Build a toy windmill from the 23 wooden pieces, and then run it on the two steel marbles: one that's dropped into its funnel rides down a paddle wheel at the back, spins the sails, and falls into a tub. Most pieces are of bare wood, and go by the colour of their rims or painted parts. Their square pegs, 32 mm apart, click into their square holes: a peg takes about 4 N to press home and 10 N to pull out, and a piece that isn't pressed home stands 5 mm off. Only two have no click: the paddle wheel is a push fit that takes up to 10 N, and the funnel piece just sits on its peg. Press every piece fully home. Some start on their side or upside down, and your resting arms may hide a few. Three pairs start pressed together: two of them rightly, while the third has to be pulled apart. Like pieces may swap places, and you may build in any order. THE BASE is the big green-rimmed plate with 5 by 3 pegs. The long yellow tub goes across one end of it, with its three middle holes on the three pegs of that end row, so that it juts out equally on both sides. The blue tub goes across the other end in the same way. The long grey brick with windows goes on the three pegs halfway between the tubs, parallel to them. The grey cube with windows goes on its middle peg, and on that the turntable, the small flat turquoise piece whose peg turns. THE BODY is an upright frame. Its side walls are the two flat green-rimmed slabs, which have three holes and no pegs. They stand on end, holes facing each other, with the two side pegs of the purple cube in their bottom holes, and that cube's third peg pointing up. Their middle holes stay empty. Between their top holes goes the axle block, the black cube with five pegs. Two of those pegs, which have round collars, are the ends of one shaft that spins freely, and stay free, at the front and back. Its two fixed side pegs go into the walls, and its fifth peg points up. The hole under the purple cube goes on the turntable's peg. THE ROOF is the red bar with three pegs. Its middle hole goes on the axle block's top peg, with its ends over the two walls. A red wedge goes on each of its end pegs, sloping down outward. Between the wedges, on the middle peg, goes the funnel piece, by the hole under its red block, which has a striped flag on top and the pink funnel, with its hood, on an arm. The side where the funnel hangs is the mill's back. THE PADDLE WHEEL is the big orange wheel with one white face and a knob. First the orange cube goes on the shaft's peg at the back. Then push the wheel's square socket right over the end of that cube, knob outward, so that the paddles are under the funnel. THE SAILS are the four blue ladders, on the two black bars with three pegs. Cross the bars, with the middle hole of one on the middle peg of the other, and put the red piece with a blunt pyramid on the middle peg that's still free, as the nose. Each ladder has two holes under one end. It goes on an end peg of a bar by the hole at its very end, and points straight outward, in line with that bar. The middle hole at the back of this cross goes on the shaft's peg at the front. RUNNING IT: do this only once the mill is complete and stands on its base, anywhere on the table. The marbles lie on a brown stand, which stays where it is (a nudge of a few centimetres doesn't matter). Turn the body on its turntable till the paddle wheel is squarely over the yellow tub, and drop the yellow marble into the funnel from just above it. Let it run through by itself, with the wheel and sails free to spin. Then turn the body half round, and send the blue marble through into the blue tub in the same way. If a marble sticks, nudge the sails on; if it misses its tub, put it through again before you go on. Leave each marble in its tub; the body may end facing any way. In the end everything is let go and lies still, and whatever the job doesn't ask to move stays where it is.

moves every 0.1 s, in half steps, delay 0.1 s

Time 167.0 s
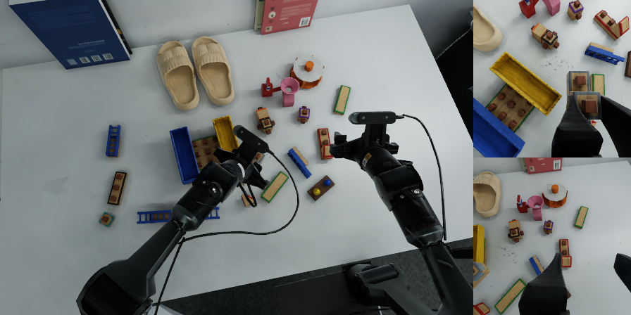C573 R568681317498573568600501501067 L509700306531585542581499442031

L434498507493452502490
L435500514493450502490
L438504519496450502490
L440508523496450502490
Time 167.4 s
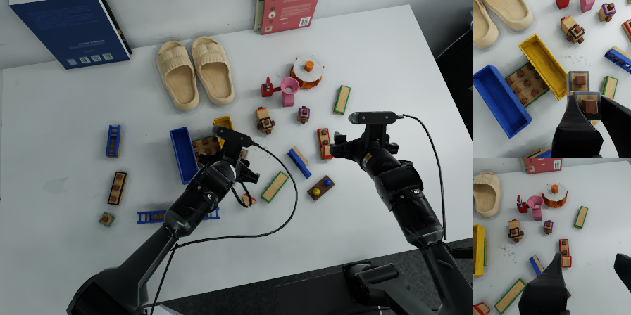C573 R568681317498573568600501501067 L500698307519587546594498465031

L443506529499450501490
L446508534501450501490
L446520540502452504490
L446532546502452504490
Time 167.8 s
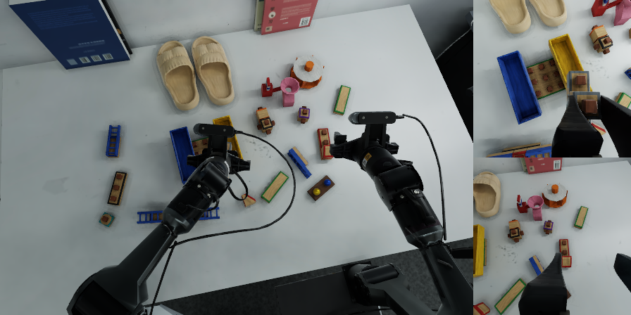C573 R568681317498573568600501501067 L491696311506586550600498492031

L448544550500454506490
L454550550500458506490
L462544541497468506490
L470544529497480506490
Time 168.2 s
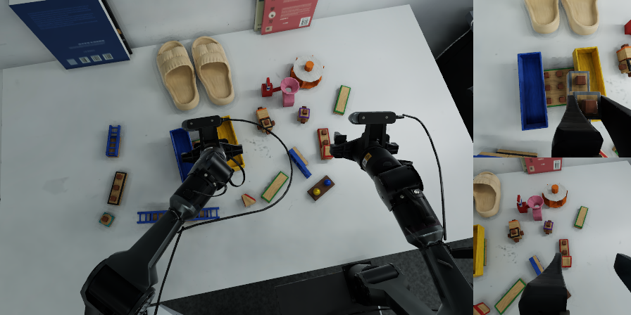C573 R568681317498573568600501501067 L485701318494586551599499514031

L477542522497488506490
L481540518496490504490
L485538516497494503490
L486532515
